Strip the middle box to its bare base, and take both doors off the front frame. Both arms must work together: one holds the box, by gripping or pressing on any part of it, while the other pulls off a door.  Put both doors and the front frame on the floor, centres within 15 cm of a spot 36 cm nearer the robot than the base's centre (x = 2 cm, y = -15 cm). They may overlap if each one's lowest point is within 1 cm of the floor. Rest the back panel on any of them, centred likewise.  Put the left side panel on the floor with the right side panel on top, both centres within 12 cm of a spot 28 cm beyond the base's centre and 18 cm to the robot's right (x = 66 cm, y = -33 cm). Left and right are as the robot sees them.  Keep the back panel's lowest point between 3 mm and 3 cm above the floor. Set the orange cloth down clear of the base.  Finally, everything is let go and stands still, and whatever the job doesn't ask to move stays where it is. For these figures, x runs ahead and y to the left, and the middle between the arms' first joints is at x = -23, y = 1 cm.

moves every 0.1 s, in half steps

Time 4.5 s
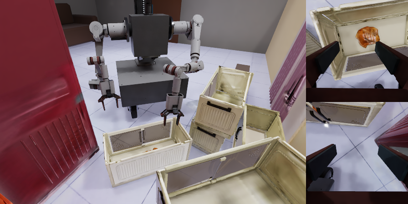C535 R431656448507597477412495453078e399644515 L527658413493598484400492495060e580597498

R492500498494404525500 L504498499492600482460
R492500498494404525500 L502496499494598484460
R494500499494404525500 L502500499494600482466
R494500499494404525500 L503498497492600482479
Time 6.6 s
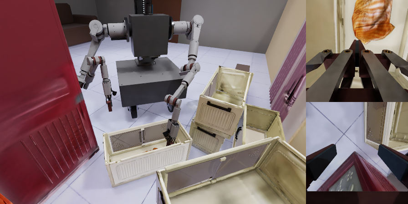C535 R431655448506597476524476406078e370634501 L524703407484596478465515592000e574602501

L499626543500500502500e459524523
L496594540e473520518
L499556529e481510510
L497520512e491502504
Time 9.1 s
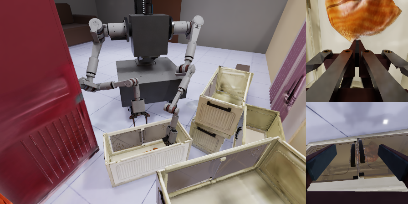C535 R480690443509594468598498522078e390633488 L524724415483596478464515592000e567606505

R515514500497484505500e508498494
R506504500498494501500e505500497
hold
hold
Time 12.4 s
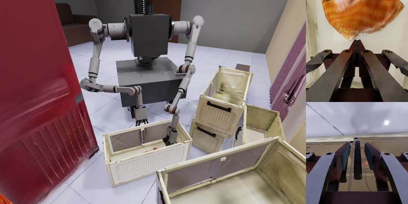C535 R483701438509594466596500526030e393635491 L525726415483596478465515592000e568607505

R500504498500498500500 L501504502
hold
L501502502
hold
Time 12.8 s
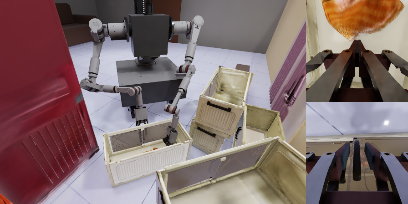C535 R484702437509594466596500527030e393635491 L525726415483596477465515592000e568607505

hold
hold
L501504502
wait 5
L501504502
L501504504
L501504504
L501504502
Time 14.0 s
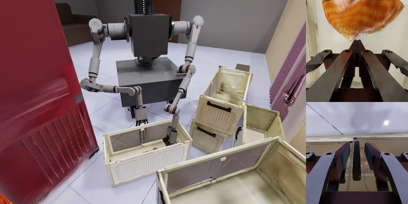C535 R484702437509594466596500527030e393635491 L525726415483596477465516592000e568607506

L501504502
L501504504
L501504502
L501504502
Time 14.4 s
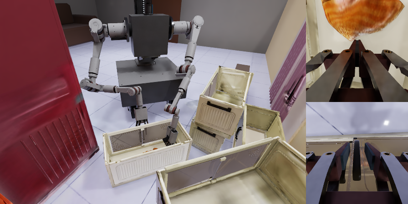C535 R484702437509594466596500527030e393635491 L525726415483596477465516592000e568607505

L501502502
L501504502
L501504504
L501502504
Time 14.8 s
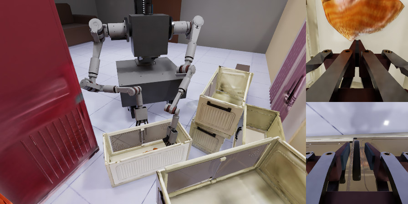C535 R484702437509594466596500527030e393635491 L525726415483596477465516592000e568607506

L501504502
L501504502
L501504502
L501504502
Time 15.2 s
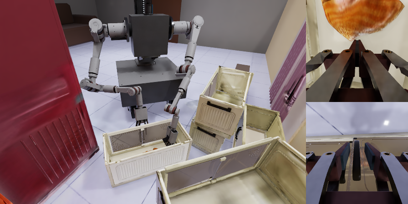C535 R484702437509594466596500527030e393635491 L525726415483596477465516592000e568607505

L501502504
L501504504
L501504502
R500500500500500500470 L501502502
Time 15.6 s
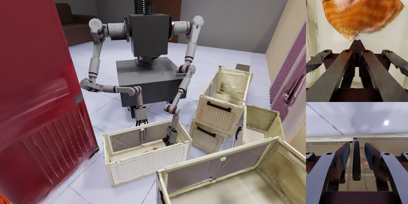C535 R484702437509594466596500527024e393635491 L525726415483596477465516592000e568607506

R500500500500500500470 L501504502
R500500500500500500482 L501504504
R500500500500500500489 L501502502
R500500500500500500489 L501504502
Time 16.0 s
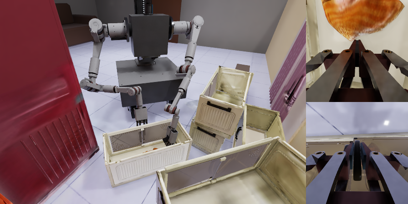C535 R483702437509594466596500527012e393635491 L525726415483596477465516592000e568607506

R500500500500500500489 L501504504
L501504502
L501504502
L501502502
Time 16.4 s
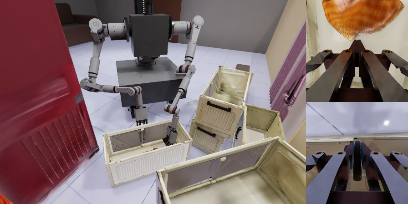C535 R483702437509594466596500527012e393635491 L525726415483596477465516592000e568607505

L501504504
R499500504 L501504504
R498500508 L501504502
R498500510 L501504502
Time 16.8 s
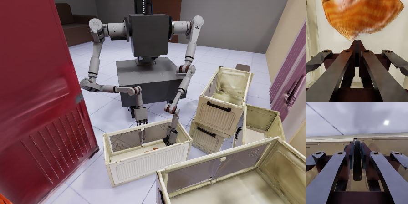C535 R483702438509594466596500527012e393635491 L525726415483596477465516592000e568607506

R498502510 L501502502
R495500511 L501502502
R495500513 L501504504
R497500514 L501504504
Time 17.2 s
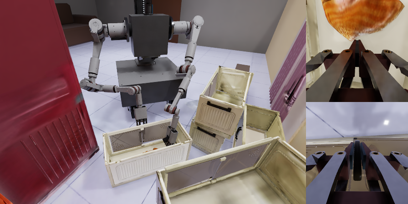C535 R483702440509594466596500527012e392636492 L525726415483596477465516592000e568607506

R495498513 L501504502
R495496511 L501504502
R496498509 L501502502
R498498508 L501504502
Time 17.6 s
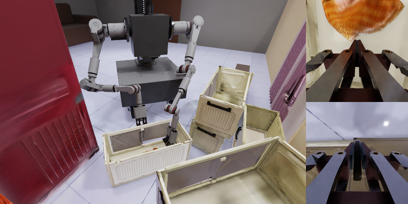C535 R482702443509594467596500528012e391636493 L525726415483596477465516592000e568607506

R496488509 L501504504
R495478511 L501502504
R495474511 L501504502
R499484506 L501504502
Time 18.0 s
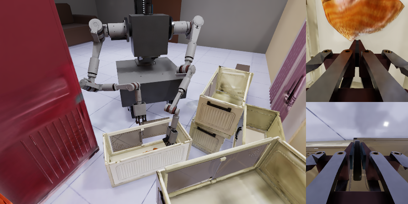C535 R481698445509594467596501528012e390636493 L525726415483596477465516592000e568607506

R500494500 L501504502
L501504502
L501504504
L501502504
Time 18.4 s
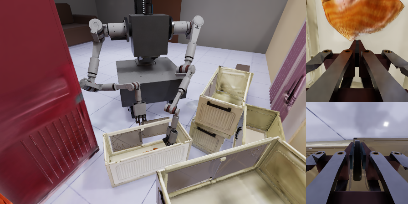C535 R481698445509594467596501528012e390636493 L525726415483596477465516592000e568607505

L501502502
L501504502
L501504502
L501504502
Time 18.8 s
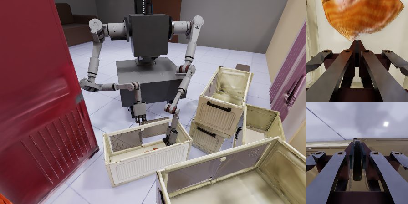C535 R481698445509594467596501528012e390636493 L525726415483596477465516592000e568607505

L501502504
L501504504
L501504502
L501504502
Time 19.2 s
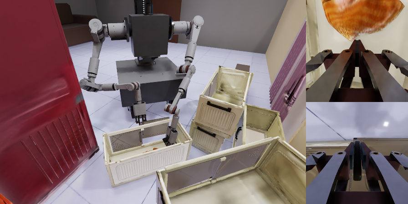C535 R481698445509594467596501528012e390636493 L525726415483596477465516592000e568607506

L501504502
L501502504
L501504502
L501504502
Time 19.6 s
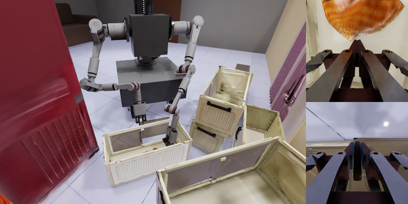C535 R481698445509594467596501528012e390636493 L525726415483596477465516592000e568607505

L501502504
L501504504
L501504502
L501504502
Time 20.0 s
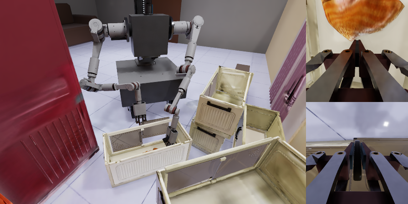C535 R481698445509594467596501528012e390636493 L525726415483596477465516592000e568607506

R498510514508500502490e504500499 L501504504
R492532548523502506490e513500497 L503504503
R484552587540504512490e521500497 L501504502
R480554621556504516490e530500495 L501502504
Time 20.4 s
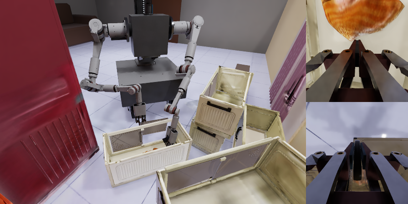C535 R478706460502599490597500525012e393637493 L525726415483596477465516592000e568607505

R481540640562504516490e534500494 L501502504
R483520640562502516490e536500495 L501504502
R485500626558500515490e534500494 L501504502
R492486597547500512490e530498495 L501502502
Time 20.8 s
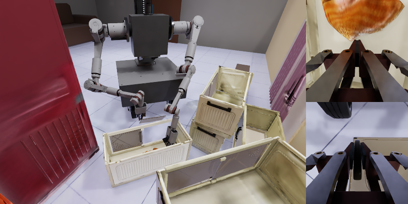C535 R474709486492595530597500524012e399637492 L525726415483596477465516592000e568607506

R496488557527500507490e519500499 L501504502
R499494520510500502490e506500500 L501504502
L501502502
L501504504
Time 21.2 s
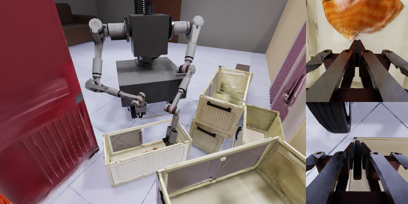C535 R474707493489591541597500524012e401636492 L525726415483596477465516592000e568607505

L501504504
L501504502
L501504502
L501502504
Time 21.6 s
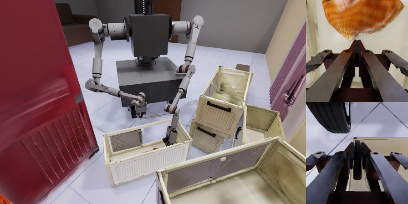C535 R474707493489591541597500524012e401636492 L525726415483596477465516592000e568607505

L501502504
L501504502
L501504502
L501504502
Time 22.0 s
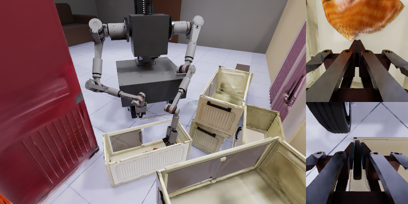C535 R474707493489591541597500524012e401636492 L525726415483596477465516592000e568607506

L501504502
L501502504
L501502504
L501504502
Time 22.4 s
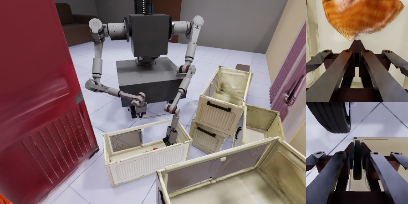C535 R474707493489591541597500524012e401636492 L525726415483596477465516592000e568607506

L501504502
L501504502
L501504502
R503510495e504500501 L501502504
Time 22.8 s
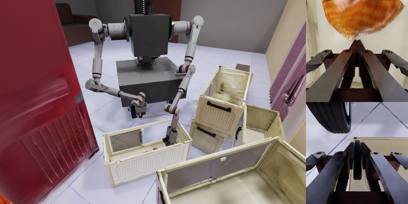C535 R474708493489591541597501524012e402636492 L525726415483596477465516592000e567607505

R511536480e516500502 L501504504
R515564467500502498490e528500503 L503504503
R511576464e532500504 L501502502
R504572470502500500490e532500504 L501504504
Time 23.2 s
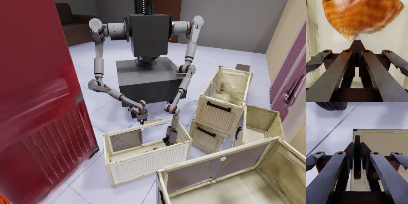C535 R477720485491591541597499523012e407636492 L525726415483596477465516592000e568607506

R499552481e524500502 L501504502
R498522493e510500501 L501504502
R498504500 L501502504
L501502502
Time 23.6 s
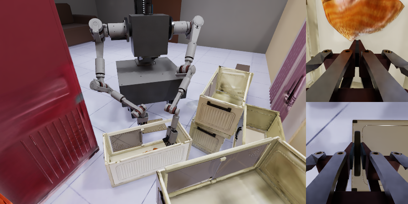C535 R477724484491590542597499523012e410636492 L525726415482596477465516592000e568607506

L501504502
L501504504
L501504502
L501504502
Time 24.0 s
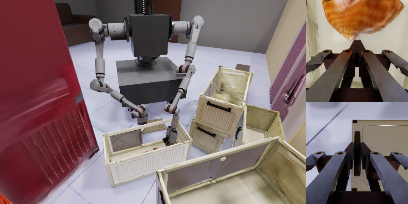C535 R477724484491590542597499524012e410636492 L525726415483596477465516592000e568607505

L501502504
L501504504
L501504502
L501502502
